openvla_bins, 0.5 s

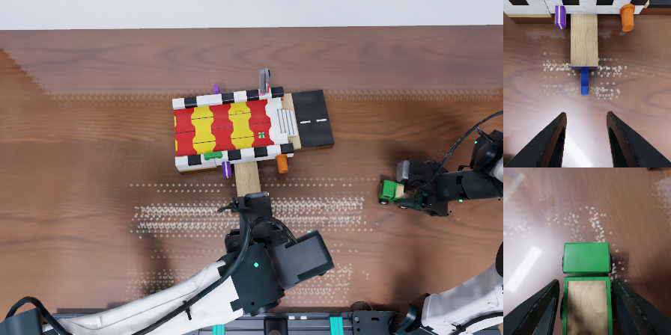R 331 56 784, -58 16 80, 23 -91 35, 51. L 7 124 658, -3 -17 98, 99 -12 1, 40. Camera 794, -2 -35 -93

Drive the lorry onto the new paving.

128 128 128 128 128 128 94 128 128 128 128 128 128 112
